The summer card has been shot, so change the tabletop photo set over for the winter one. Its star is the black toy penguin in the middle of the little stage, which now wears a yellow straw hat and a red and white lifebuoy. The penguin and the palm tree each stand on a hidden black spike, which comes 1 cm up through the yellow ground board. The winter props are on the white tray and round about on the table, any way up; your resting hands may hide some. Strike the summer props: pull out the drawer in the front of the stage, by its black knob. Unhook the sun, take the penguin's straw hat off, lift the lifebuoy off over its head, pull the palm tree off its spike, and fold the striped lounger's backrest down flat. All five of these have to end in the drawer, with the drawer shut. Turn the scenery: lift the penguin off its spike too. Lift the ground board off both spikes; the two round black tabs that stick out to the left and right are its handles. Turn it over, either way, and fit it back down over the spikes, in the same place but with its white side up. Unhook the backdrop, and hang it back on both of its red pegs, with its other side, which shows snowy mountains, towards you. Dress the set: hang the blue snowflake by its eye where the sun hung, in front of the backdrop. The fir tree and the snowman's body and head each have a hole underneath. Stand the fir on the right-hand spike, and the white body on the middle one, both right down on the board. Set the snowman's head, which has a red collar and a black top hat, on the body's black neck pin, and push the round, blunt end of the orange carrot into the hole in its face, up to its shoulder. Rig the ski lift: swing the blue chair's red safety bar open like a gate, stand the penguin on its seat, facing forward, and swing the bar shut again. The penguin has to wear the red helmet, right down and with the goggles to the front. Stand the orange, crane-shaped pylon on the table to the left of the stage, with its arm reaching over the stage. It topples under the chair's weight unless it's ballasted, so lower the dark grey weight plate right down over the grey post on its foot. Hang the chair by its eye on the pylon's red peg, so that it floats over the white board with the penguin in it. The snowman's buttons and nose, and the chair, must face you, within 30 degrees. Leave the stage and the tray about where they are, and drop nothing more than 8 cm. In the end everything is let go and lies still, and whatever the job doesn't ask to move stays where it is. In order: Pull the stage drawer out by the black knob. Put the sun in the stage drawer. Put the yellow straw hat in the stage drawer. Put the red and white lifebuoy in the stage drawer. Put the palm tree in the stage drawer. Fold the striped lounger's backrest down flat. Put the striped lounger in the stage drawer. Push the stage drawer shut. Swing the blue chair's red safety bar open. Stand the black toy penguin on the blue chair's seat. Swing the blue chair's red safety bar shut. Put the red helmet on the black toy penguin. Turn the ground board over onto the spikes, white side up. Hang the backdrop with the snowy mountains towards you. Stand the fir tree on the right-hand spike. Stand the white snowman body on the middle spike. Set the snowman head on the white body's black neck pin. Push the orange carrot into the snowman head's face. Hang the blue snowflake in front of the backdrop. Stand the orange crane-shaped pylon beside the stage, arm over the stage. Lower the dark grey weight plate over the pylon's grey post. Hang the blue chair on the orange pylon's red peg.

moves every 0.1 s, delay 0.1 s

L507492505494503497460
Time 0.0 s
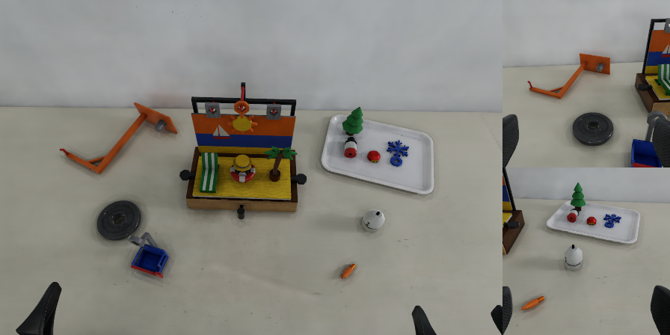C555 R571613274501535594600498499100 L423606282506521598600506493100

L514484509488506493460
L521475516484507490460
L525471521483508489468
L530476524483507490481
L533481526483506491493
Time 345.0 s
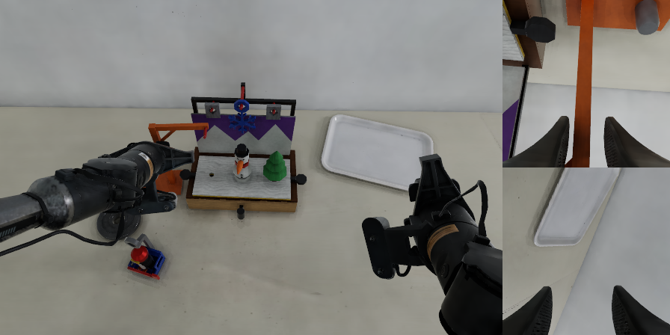C555 R566600311530557576472429564043 L455624351497565576400501494026

L497484468497492493540
L494488468496487489540
L492493470495484486540
L491497473494483485539
L491500477494483484526
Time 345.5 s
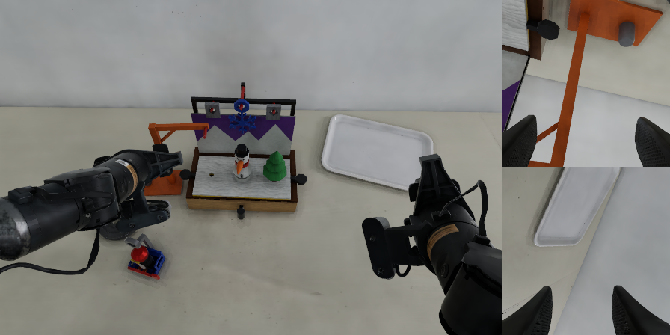C555 R566600311530557576472429564043 L452617340494569573403514479081

L491502479494482484510
L490504482494482483500
L489506484494481483500
L489507486494481483500
L489508487494481483500
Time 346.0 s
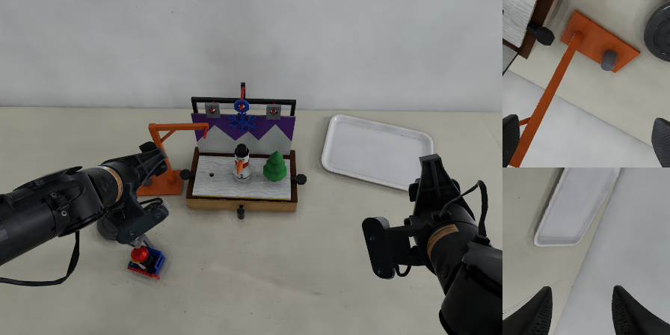C555 R566600311530557576472429564043 L448618333493576565416531456098

L489508488494481483500
L490508489494480483500
L490509490494480482500
L490509490494480482500
L491509490495481482500
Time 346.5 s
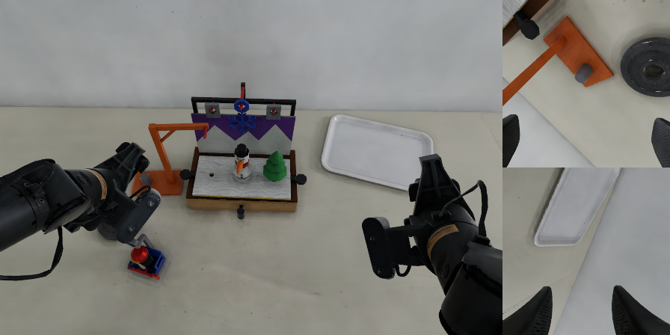C555 R566600311530557576472429564043 L443621328494583556439541432098

L492508491495481482500
L492508491495481482500
L493507492495481482500
L493507492495481482500
L493507493496482483500
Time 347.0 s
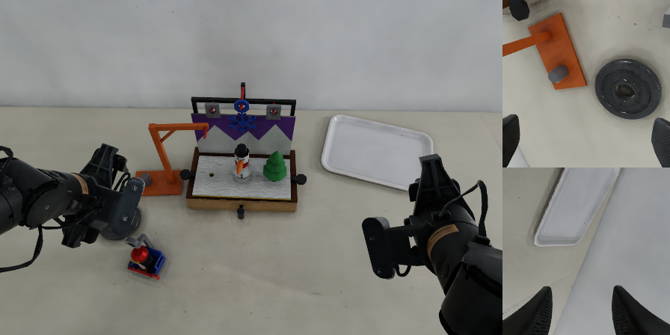C555 R566600311530557576472429564043 L439624325499588548470545416098

L493508492496482483500
L493507492496482483500
L493506494496482483500
L493506495496482483500
L493507494496482483500
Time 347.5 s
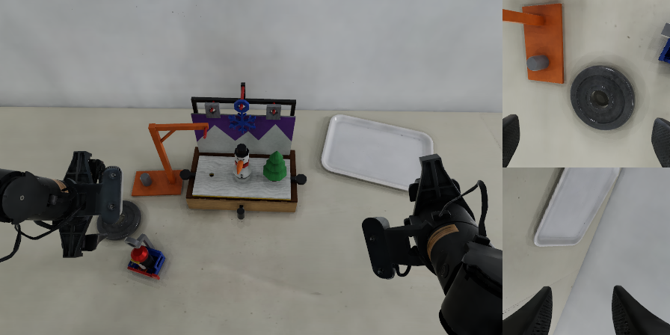C555 R566600311530557576472429564043 L435627322507591542500542409098

L493508493495482483500
L493510494495482482500
L493511495495482483500
L493513496494482483500
L493515497494482483500
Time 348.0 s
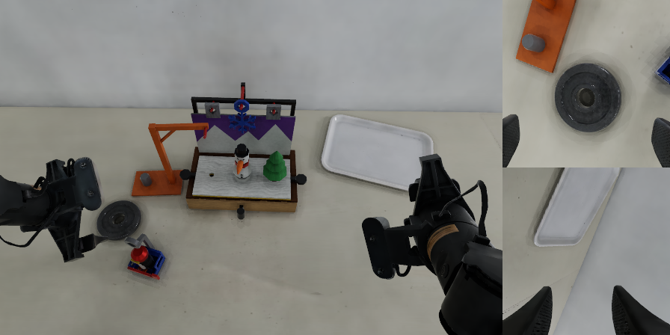C555 R566600311530557576472429564043 L430630320518590539535531412098

L493517499494481482500
L494519502494482482500
L494521506494482483500
L495521508495484485500
L497517508496488488500
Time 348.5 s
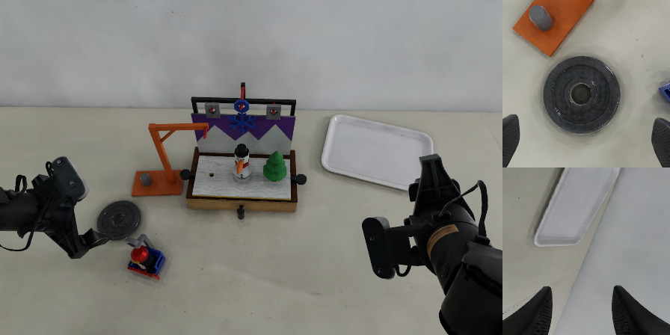C555 R566600311530557576472429564043 L427636321527588538561515422098

L499514508497492492500
L501512509499495495500
L502510509500496496500
L500508510500497497500
L499507511501497498500
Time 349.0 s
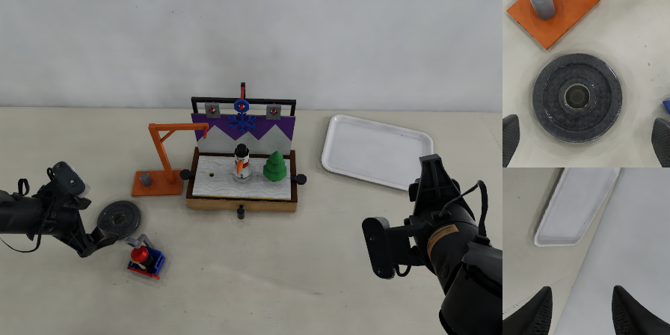C555 R566600311530557576472429564043 L427643322533587536570502429098

L498507511501497499500
L498507511501496499500
L498505510501497499500
L497502508
L497501507
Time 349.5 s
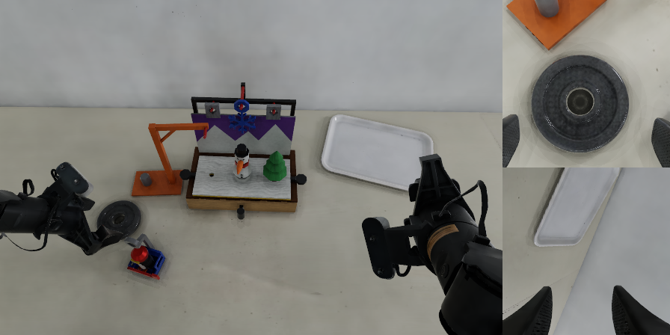C555 R566600311530557576472429564043 L427646324534587536573500431098

L498500506
L498500506
L498500506
L498500505
L498500503
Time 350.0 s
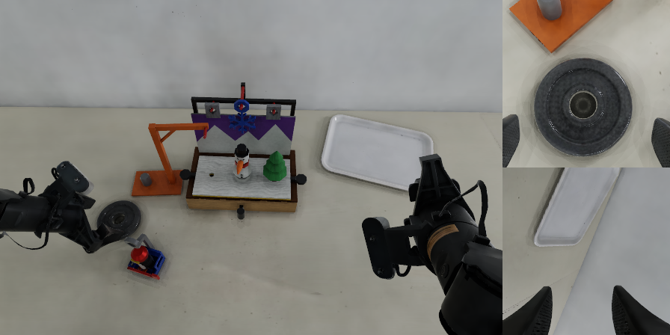C555 R566600311530557576472429564043 L427646325535586537573500431098

hold
hold
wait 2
L504503505
L508505508
L509505509
